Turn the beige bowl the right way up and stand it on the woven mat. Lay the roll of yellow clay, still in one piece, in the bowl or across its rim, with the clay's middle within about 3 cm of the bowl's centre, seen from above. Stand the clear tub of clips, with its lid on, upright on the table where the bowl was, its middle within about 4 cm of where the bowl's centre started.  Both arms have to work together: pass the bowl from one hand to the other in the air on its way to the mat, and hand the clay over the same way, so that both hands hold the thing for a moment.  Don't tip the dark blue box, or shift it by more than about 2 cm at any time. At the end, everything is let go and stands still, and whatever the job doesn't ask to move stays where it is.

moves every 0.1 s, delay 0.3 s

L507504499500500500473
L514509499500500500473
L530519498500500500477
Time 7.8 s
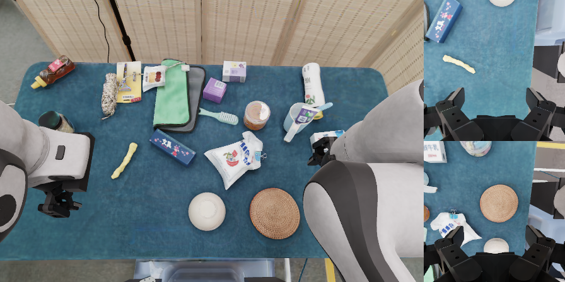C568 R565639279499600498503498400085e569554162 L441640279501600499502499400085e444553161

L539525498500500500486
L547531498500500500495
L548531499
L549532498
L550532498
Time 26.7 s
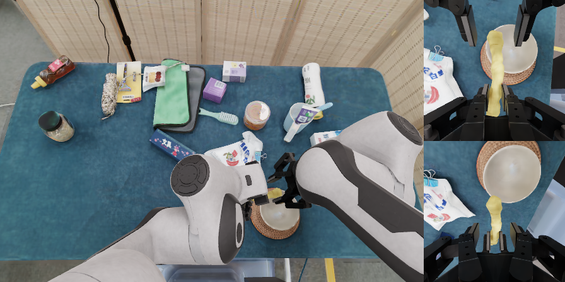C568 R550669281461591488517495402044e580547190 L535679279541591504518496402018e458548209

R489523497
R491520498
R494513500501500500460
R497509500501499500460
R499503500501500500460
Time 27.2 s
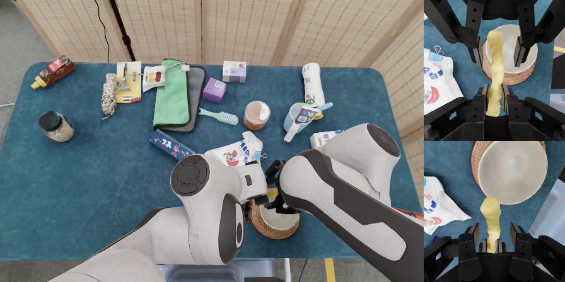C568 R546678279461591488517495402044e578546194 L535679279541591504518496402018e458548209

R499501500500500500468
R499501500500500500478
R499501500500500500484
R499501500500500500484
R499501500500500500484
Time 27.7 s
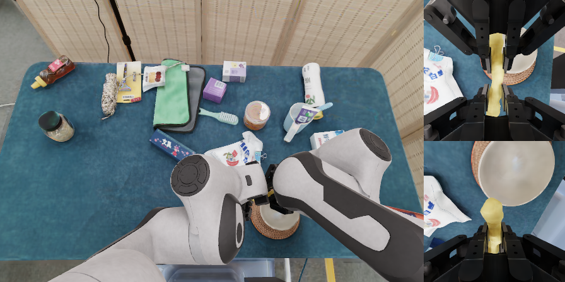C568 R545680279461592489517495402016e577546197 L535679278541591504518496402018e458548209

hold
L500500500500500500528
L500499500500500500528
L499496500500500500528
L497495499500501501519
R505501499 L492485498499501501511
R509502497500499501490 L488477497
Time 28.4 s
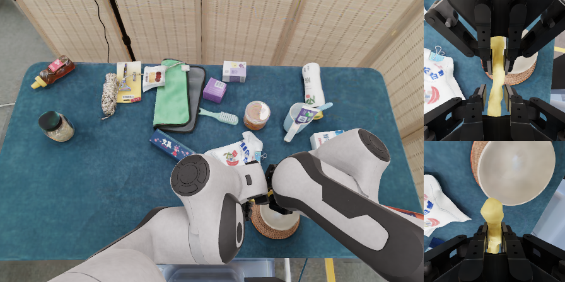C568 R545681279461591489517495402016e577546197 L535679279542591505518497402035e457548207

R524507493500498502490 L487476497
R536510489501498502490 L489482496
R541515488501498502490 L494494497
R537518488501497503490 L497499498
R523519493500497502490 L499501498
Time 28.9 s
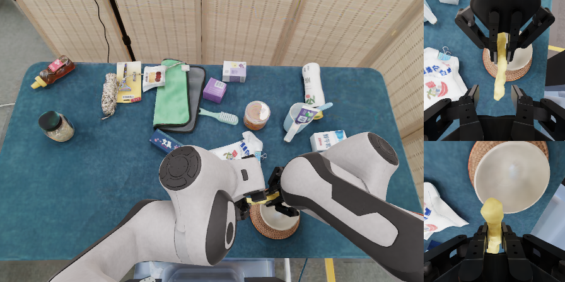C568 R554683277459591489519496402016e578546198 L531669279541591504518496402046e454546199

R513518497
R501512501
R499508501
R500503501501500500526
R500501501501500500526
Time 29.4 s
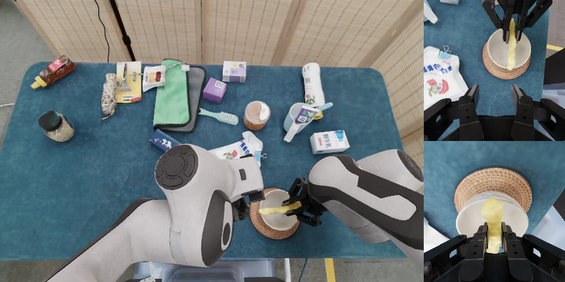C568 R565692273458590488522497403016e578546204 L530669278541591504518496402046e453546197

R500501500500500500526
R500500500500500500518
R500500500500500500509
hold
hold
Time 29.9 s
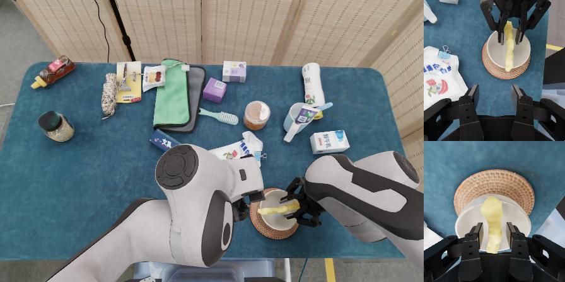C568 R564693273458590488522498402042e577546206 L530669278541591504518496402046e453546197

hold
R503494501 L508501501500498499500
R505488502 L517502502500496498500
R515478504 L537505505500494495536
R522472506500499500500 L550508508499491494536
R534476512501495497500 L559512509499490493533
R541483518502493495500 L559513509499489493524
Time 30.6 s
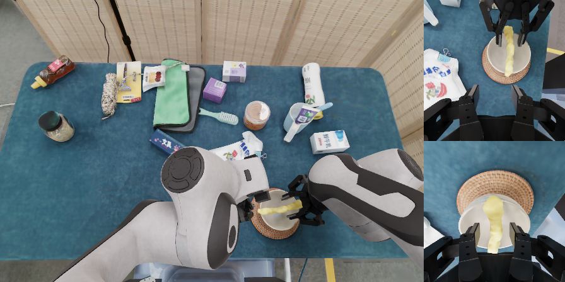C568 R567689274458590489522498402042e578546204 L537669278543590506523495403049e456547202

R549495522502491494540 L558516507499488492516
R554499524503490494540 L558518507499489493508
R557502525503490494537 L558522506499489493500
R555502525503490494528 L557523507499489493500
R555504524503490494519 L553525506500489493500
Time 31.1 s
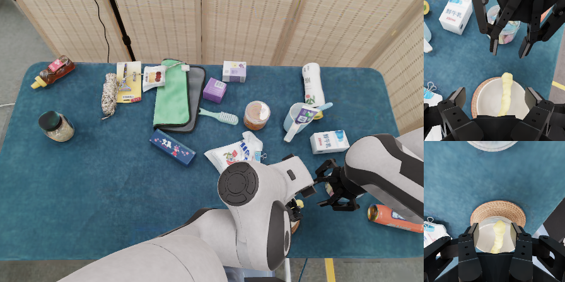C568 R590681285467594489535501406054e579547205 L568676281553584513541488410082e469556222

R554506524503490494511 L551525505500489493500
R551507522503490494500 L538520504500492495500
R549508522503491494500 L526515504500494497500
R535506515503494496500 L510505504500497499500
R523504510502496498500 L503502502
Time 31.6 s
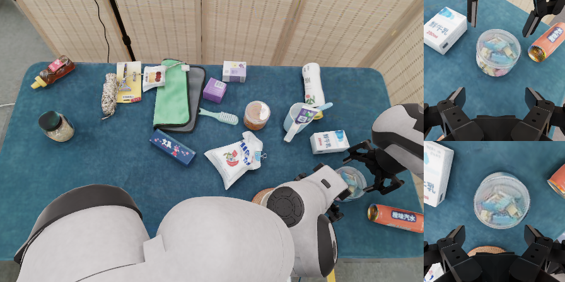C568 R619684297480598490553502415082e576550224 L595688283559578522555481419082e485572239

R508501504 L498503501
R502501502 L499502501
L499502501
L499502501
hold
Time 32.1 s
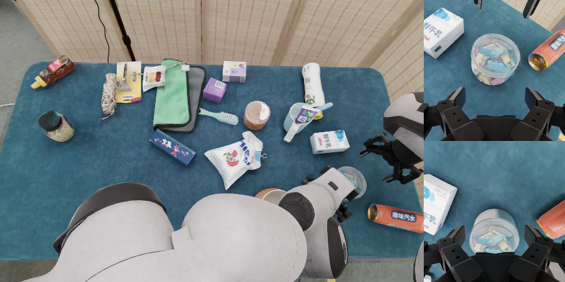C568 R630685302485599492558502419082e575554234 L598689283559577524557481420082e489577240

hold
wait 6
R500505500 L503504501
R500511500 L506509502
R498524499 L513519505
R496532499 L517525508
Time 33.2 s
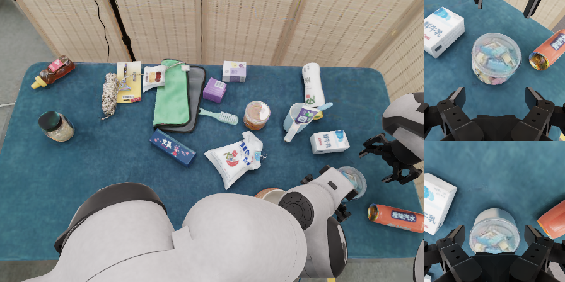C568 R629686302485598492558502419082e575555236 L598690284559577524557481420082e490579241

R495535498 L521527510
R495533498 L522525510
R495525498 L518517508
R496519498 L513512506
R498509499500500500487 L506506504499500499490
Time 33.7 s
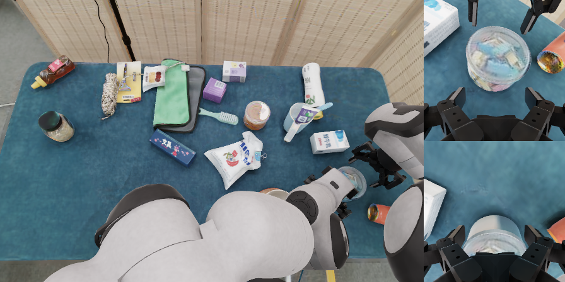C568 R627701301485598491558501419082e574560244 L606703287559577524557481420082e497588242

R499504500500500500487 L504503502499500499490
R500501500500500500490 L502501501500500500493
R494503496 L502502502
R494502495 L502500502
R494501495 L502499502
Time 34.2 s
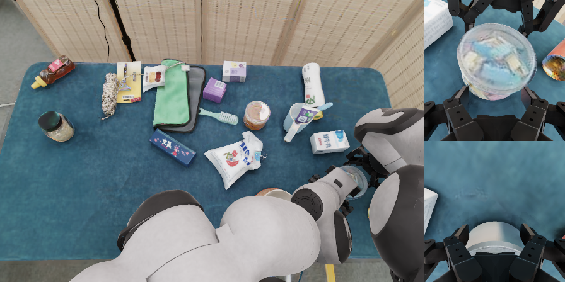C568 R628706301486599492558502419069e574563248 L609706288559577524557481420073e501593241

R494495495 L502493502
R494489495 L502487502
R493485495 L501484502
R493487495e503490486 L501485502
R493495495 L501493502
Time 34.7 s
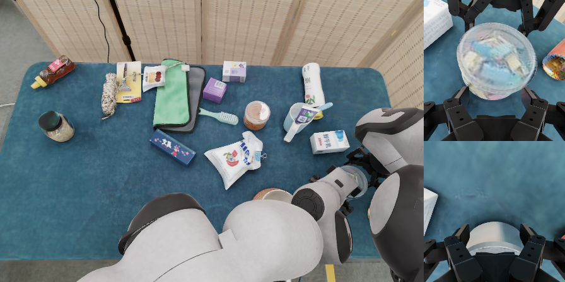C568 R628705301486599492558502419070e574562247 L610704288559577523557481420073e502592240

R494499496 L502497502
R494500496 L502498502
R494500496 L502498503
R494500496 L502498503
R494500496 L502498503
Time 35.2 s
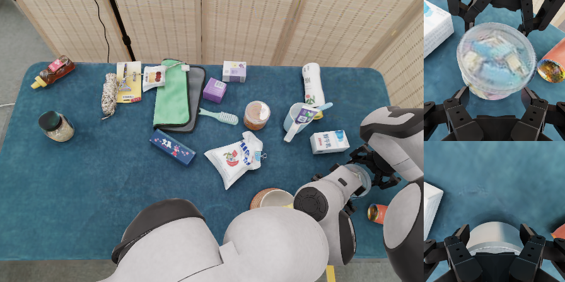C568 R628702301486599492558502419070e575559242 L609701288559577523557481420073e500587237

R494500496 L502498503
R494500496 L502498503
R494500496 L502498503
R494500496 L502498503
R494500496 L502498503
R494500496 L502498503
R494500496 L502498503
R492492496499501501500 L500490503
R490484496 L497482504500501499500
R483468496499503502500 L490466504500503499500
R479459495499505502500 L485456504500505499500
R467461495499505502500 L473459504499505499500
R458470494499505501500 L464468503499505500500
R447483495498505501500 L453481504499505500500
R443487495498505501500 L450485504499506499500
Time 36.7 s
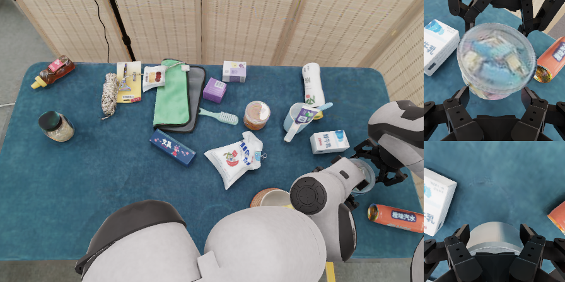C568 R622686302485599494553503415070e575553230 L603686290561577520552481417073e491576236

R441492493499505501500 L448489502500506499500
R441494491499505501500 L448491500500505499500
R441498487499505501500 L449493496500505499500
R441499487499505501500 L449494496500505499500
R441500486499505501500 L449495495500505499500
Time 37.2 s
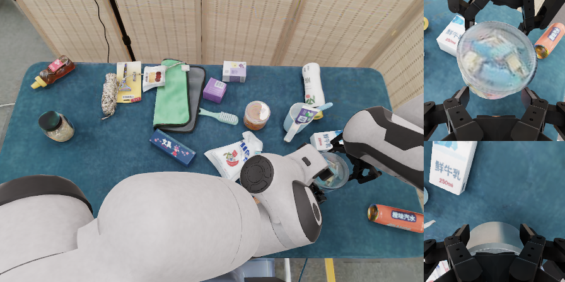C568 R595679301485599495544502410070e576548213 L575680291562578514544481412072e469564239

R441501485499505501500 L449494494500505499500
R442500483499505501500 L450494492500505499500
R442500482499505501500 L450494491500505499500
R442501480499505501500 L451495488500505499500
R442501480500505501500 L451496489500506499500
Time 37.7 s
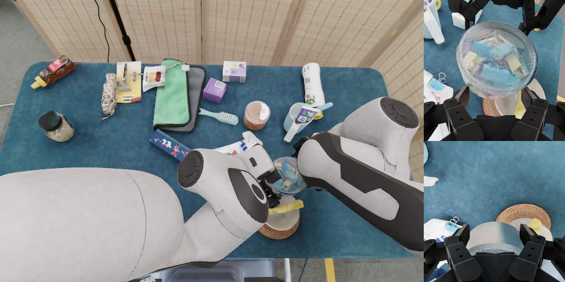C568 R567679296484599496535502406070e576546204 L546679287563578508535481408072e454555229

R443504478500505500500 L452499486500506499500
R445507476499505501500 L454502484500505499500
R446510475499504501500 L455507482500505498500
R446511475500505501500 L455509482500505499500e501500487
R453519478500505500500 L462517485499505499500
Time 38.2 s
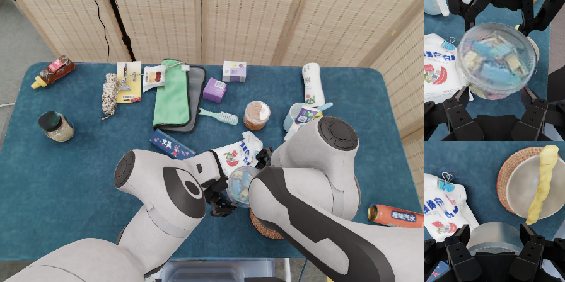C568 R540681286484599498526502403069e573546201 L518680280563578502526481405072e459548205

R460527481500505500500 L470524488499505499500
R474537487500504500500 L483536494499505499500
R480542492500504501500 L489543498500505499500
R488536496 L498537500500503499500
R490527499 L500527502
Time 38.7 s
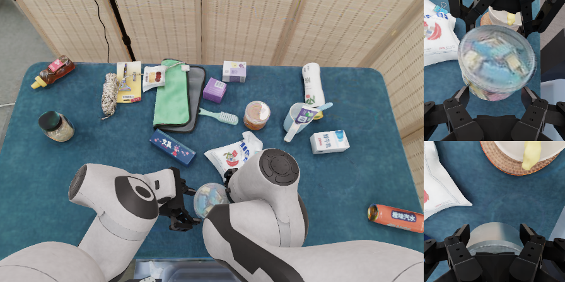C568 R521693277484599499516502401069e563547208 L498692273563577496517481403072e454549208

R492512499 L501513502
R494507498 L503507500
R495502498500500501516 L504502501500501500513
R495502498500500500516 L505501501499500500513
R496501498500500500513 L503500500499500500509
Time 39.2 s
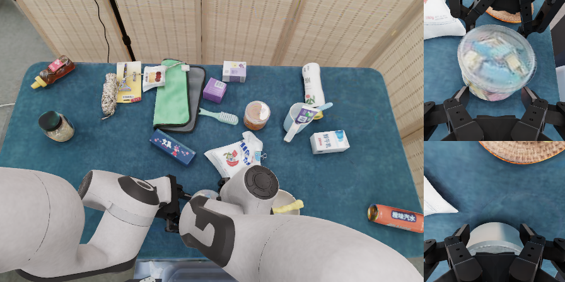C568 R519706276483599500514502401069e549551221 L496705273563577494514481403072e438554232

L498501499
L497501498
L498501498
L499500498
hold
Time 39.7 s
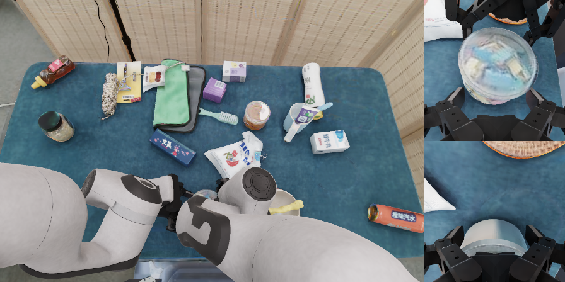C568 R517707275483599499514502401085e548551221 L498705273564577494514480403085e438555233

hold
R502496500 L497498499
R504493501 L494496500
R509480501 L484486500
R511470500 L477478501
R514458502 L473465503
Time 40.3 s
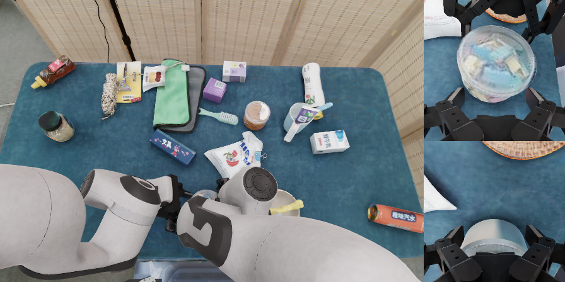C568 R518705276483598500514502401085e553550217 L496705273563577493514480403085e441553228

R516455504 L476459505
R513466506 L484465505
R508479504 L490476504
R502495501 L497491502
L498497502
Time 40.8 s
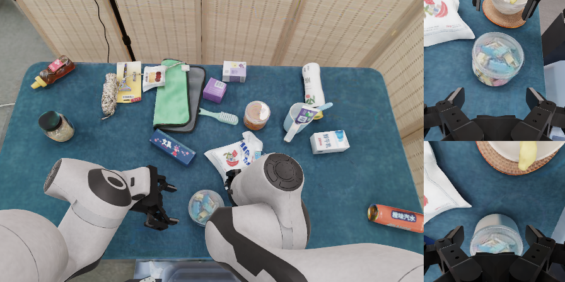C568 R525685278482598500514503401085e569546204 L484688275563577494514481403085e452547209

hold
hold
hold
hold
hold
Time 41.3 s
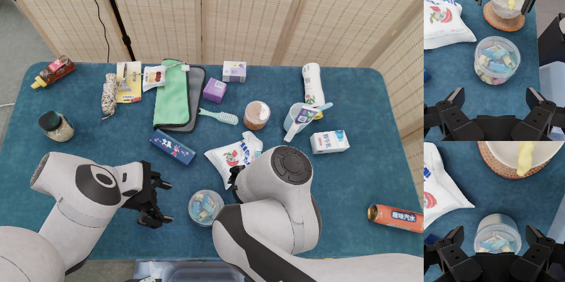C568 R525684278482598500514502401085e572546200 L483686276563577493514480403085e457547204

hold
hold
hold
hold
hold
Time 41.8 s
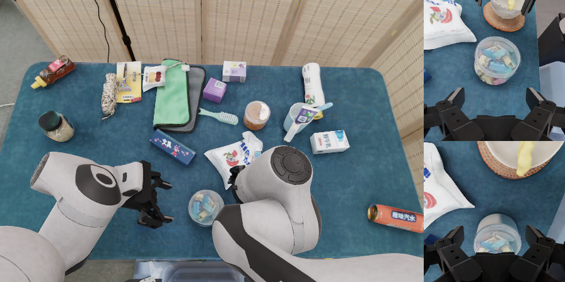C568 R526684278483598500514502401085e572546200 L483686276563577493514480403085e457547204

hold
hold
hold
hold
hold
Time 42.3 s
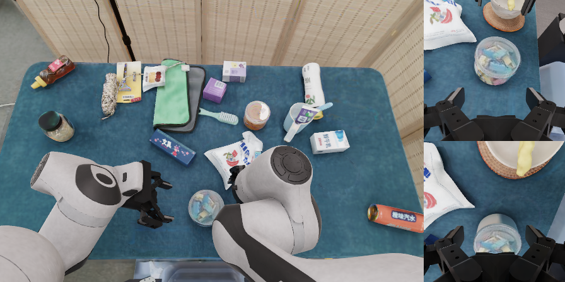C568 R526684278483598500514502401085e572546200 L483686276563577493514480403085e457547204

done
